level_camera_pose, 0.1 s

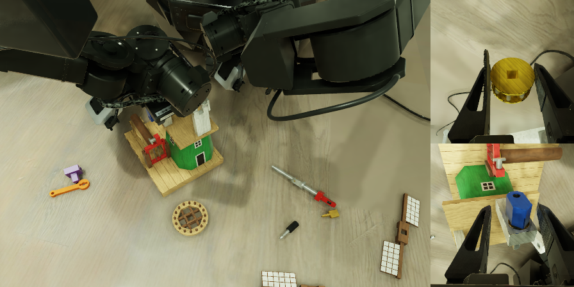R -118 445 389, -14 96 23, -57 -27 78, 44. L 112 448 476, 22 97 14, -57 1 82, 39. Camera 642, 0 82 58, 100 0 0
R471611347486596523443473578044 L528612369522597514443501582039

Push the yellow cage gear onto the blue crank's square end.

R471609347486596522443473578045 L528612369522597514444501583000
